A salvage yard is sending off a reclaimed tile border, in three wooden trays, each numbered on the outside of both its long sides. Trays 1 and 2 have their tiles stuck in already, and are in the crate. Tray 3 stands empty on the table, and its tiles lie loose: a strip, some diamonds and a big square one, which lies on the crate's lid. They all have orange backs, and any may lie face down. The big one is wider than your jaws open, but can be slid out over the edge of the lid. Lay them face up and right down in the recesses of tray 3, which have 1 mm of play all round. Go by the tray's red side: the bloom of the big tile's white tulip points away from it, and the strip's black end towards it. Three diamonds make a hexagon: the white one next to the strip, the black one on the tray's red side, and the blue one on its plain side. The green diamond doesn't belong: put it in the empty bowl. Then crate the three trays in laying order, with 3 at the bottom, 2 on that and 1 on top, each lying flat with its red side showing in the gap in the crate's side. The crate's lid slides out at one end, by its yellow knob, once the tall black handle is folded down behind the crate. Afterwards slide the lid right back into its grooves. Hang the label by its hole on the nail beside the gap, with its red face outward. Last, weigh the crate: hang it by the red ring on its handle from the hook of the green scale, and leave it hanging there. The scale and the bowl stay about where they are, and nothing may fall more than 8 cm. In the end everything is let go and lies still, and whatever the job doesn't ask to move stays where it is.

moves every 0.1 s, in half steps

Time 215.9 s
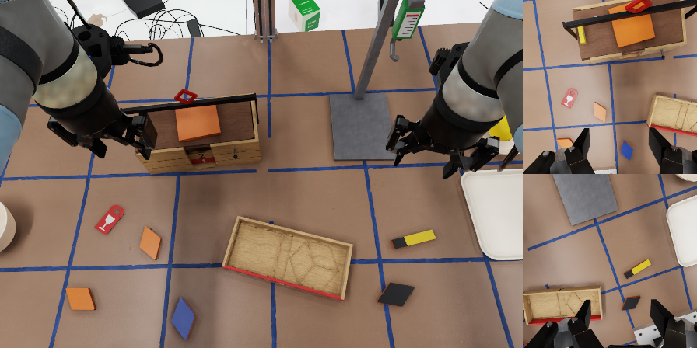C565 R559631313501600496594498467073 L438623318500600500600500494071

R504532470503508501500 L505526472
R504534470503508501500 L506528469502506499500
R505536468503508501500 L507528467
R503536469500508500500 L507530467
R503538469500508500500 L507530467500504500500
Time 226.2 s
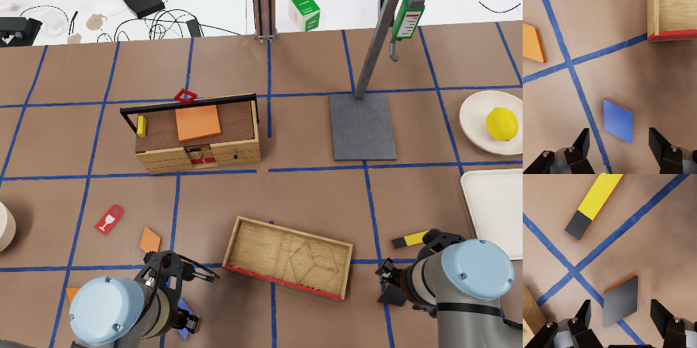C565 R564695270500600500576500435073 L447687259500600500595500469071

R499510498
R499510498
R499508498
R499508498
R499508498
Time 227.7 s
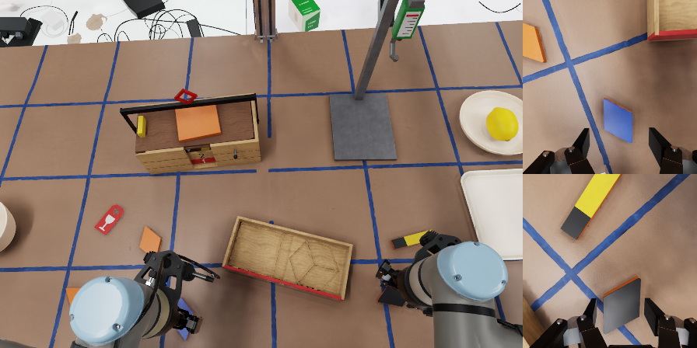C565 R564698270500600500576500435053 L447687259500600500595500469071

R502502499500500500460
R502500499500500500460
R502500499500500500460
R501500497500500500460
hold
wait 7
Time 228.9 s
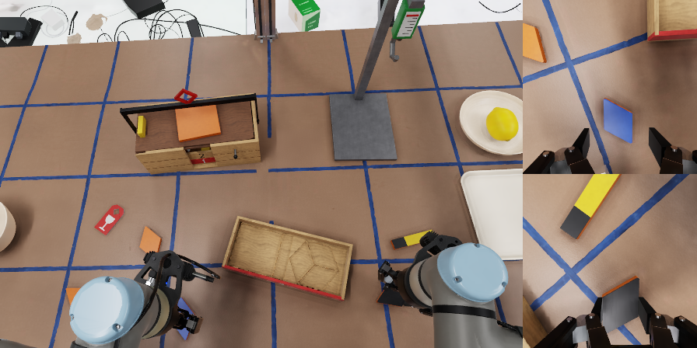C565 R564698270500600500576500435045 L447687259500600500595500469071

R500488500
R498476501
R499464503
R498456505
R498452505
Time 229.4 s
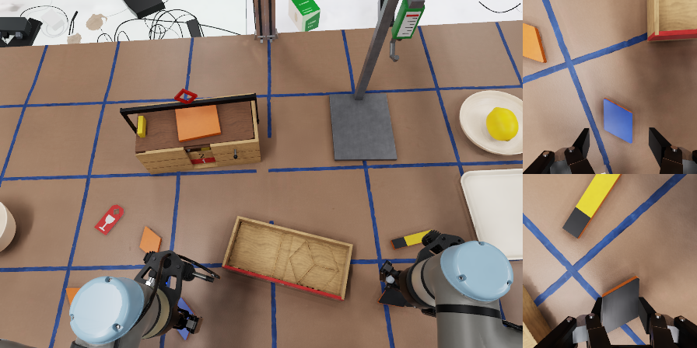C565 R564695270500600500576500435045 L447687259500600500595500469071

R497450504
R497450504
R488456507
R477462508503502501490
R467468511
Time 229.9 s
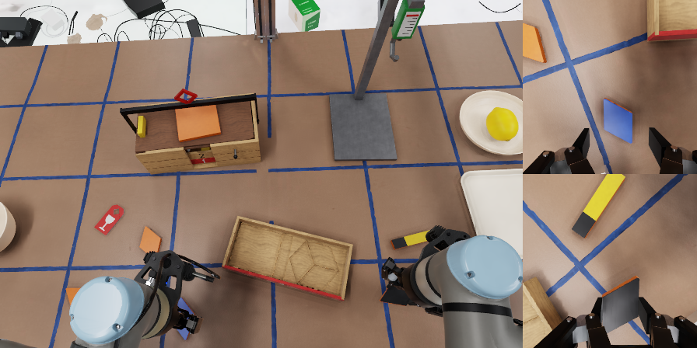C565 R562688270500600500576500435045 L447687259500600500595500469071

R461470512505504502490
R458472514505502502490
R463476511
R461482512505502502490
R459488513
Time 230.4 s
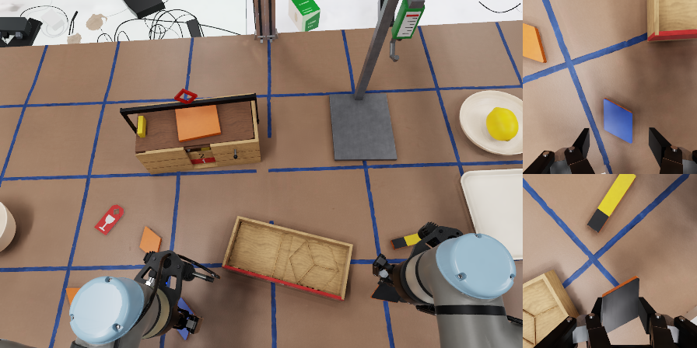C565 R557685271499600502575502434045 L447687259500600500595500469071

R455492513505502502490
R451494515505502502490
R450496516505502502490
R450496516505504502490
R450496516505504502490
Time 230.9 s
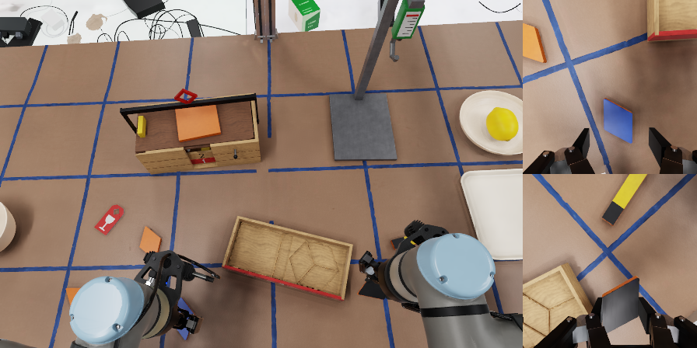C565 R550684273499600504574504433045 L447687259500600500595500469071

R459496513505502502490
R459496513505502502490
R458496514505502502490
R456496515505502502490
R451496515505502502490
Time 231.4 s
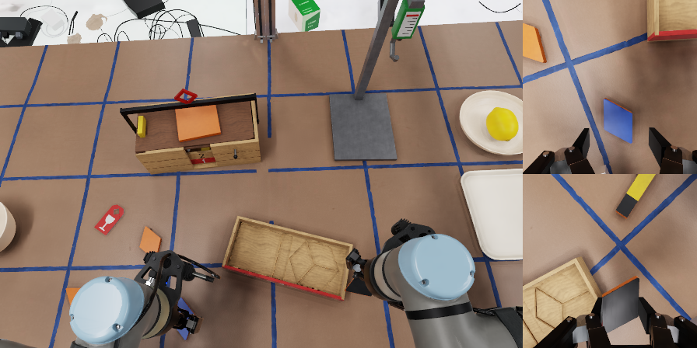C565 R544684275498600506573506432045 L447687259500600500595500469071

R450496516505502502490
R450496516507502501490
R450496516507502501490
R459496513505502502490
R459496513505502502490
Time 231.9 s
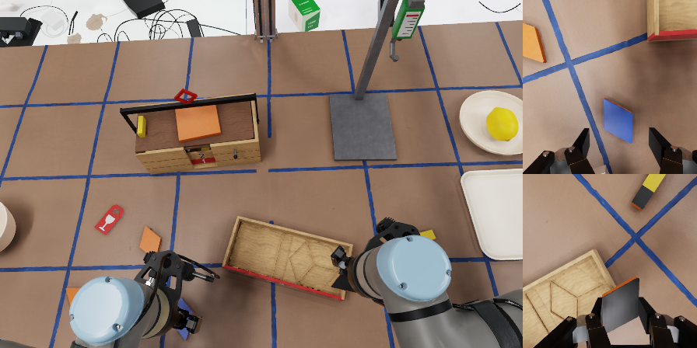C565 R538684276498600509572508432045 L447687259500600500595500469071

R458496511505502502490
R457496512505502502490
R455496513505502502490
R458498514
R459498513505502502490
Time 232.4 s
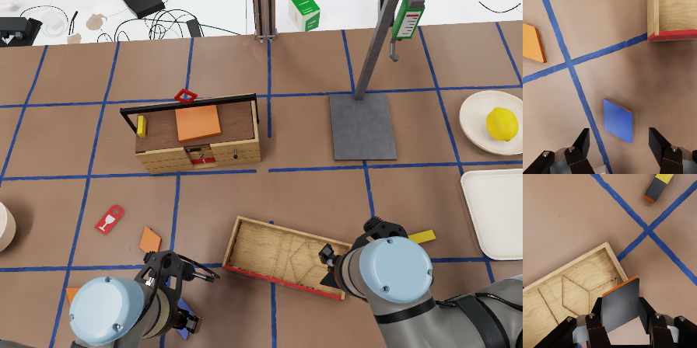C565 R532684278497599511572510431045 L447687259500600500595500469071

R463498511
R466498512
R469496510504502503490
R471496509
R477496508
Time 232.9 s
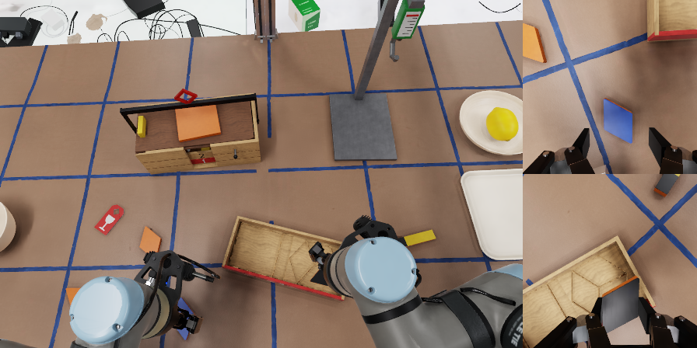C565 R527684279497599512571511430045 L447687259500600500595500469071

R481502508
R485506506
R487508505
R489510504
R489508506
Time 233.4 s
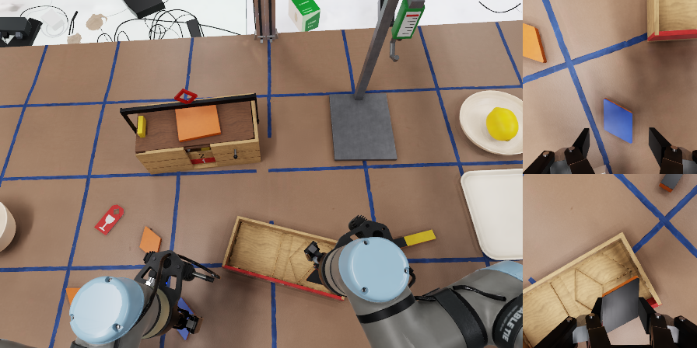C565 R525685279496599513571512430045 L447687259500600500595500469071

R489508506503500501490
R491508505
R491506505
R493508504
R494508501
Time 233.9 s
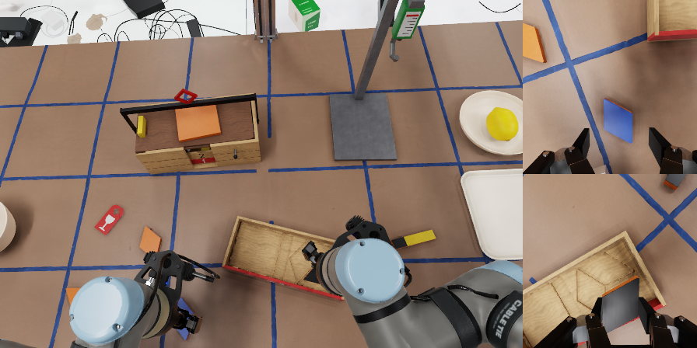C565 R524686280496599513571512430045 L447687259500600500595500469071

R494508501
R494506501
R494506501
R492506502
R492506502
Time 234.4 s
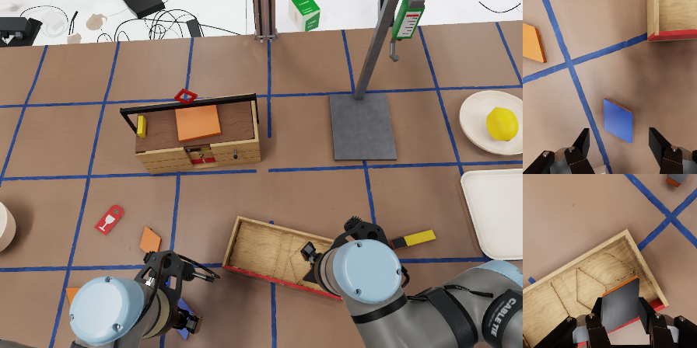C565 R523687280496599514571512430045 L447687259500600500595500469071

R493506504
R493506504503502501490
R495506503
R495504503
R496502502
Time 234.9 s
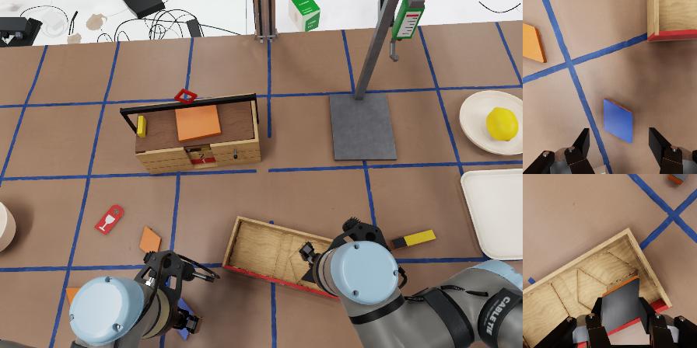C565 R523688280496599514570513430045 L447687259500600500595500469071

hold
hold
hold
R497508499
R497516499
R499522498
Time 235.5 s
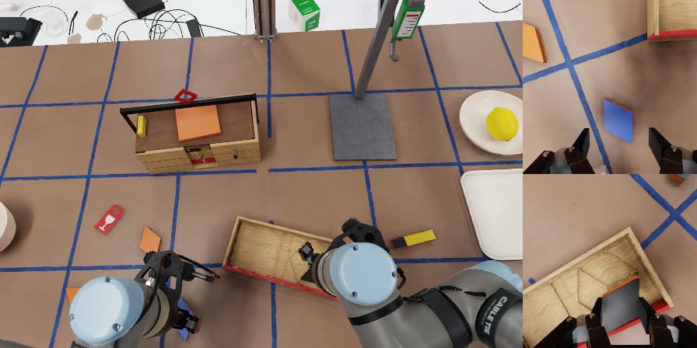C565 R522689280496599515570513430045 L447687259500600500595500469071

R499526498
R501526497
R501524497
R501522497
R501520497
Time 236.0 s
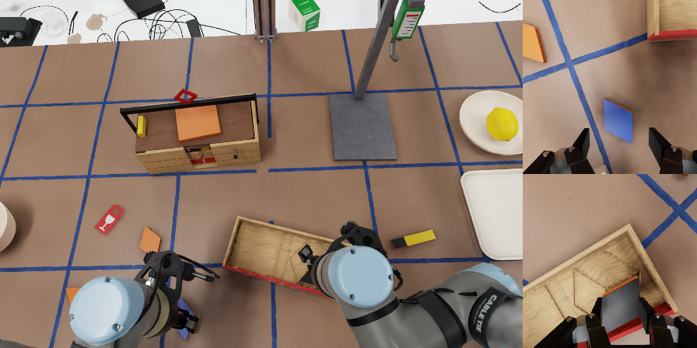C565 R522692280496599515570513430045 L447687259500600500595500469071

R499518498
R499514498
R500514500
R500512500
R500512500
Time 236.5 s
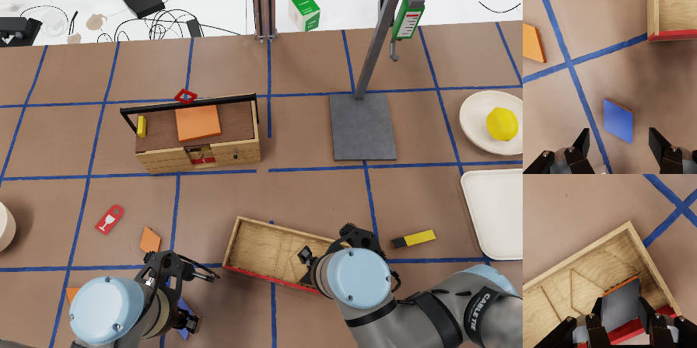C565 R522695280496599515570513430045 L447687259500600500595500469071

R500512500
R500510500
R500508500
R502504499
R501502497
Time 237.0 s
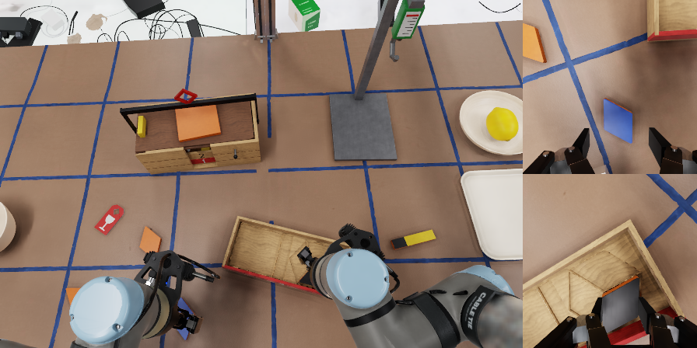C565 R522696280496599515570513430045 L447687259500600500595500469071

R502500495
R502500495
R502500492
R502500492
R502502495492500498490
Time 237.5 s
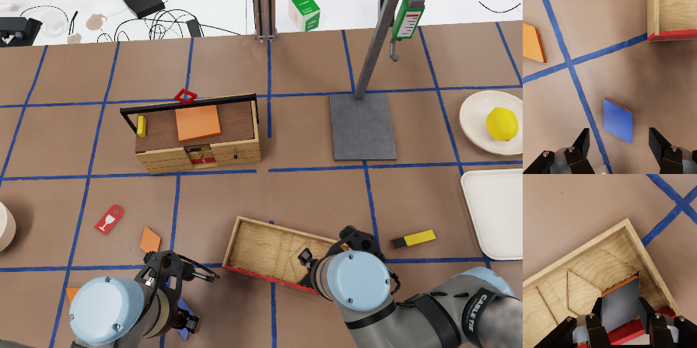C565 R522696279496599515570513430045 L447687259500600500595500469071

R501502497484500495490
R502504499481500494490
R500504500478500494490
R499504503476500493490
R499504503478500494490
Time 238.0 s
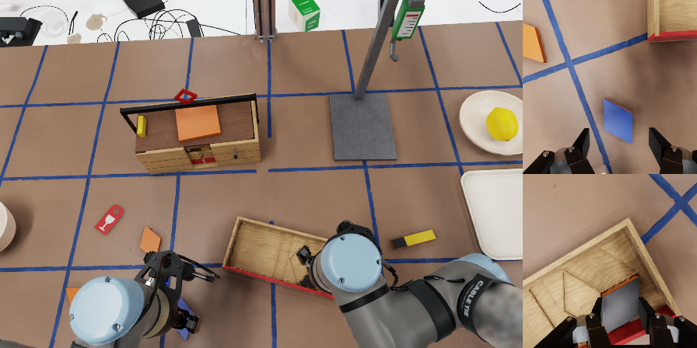C565 R522697279499600505570505429045 L447687259500600500595500469071

R499502503484500495490
R501502502490500499490
hold
hold
hold
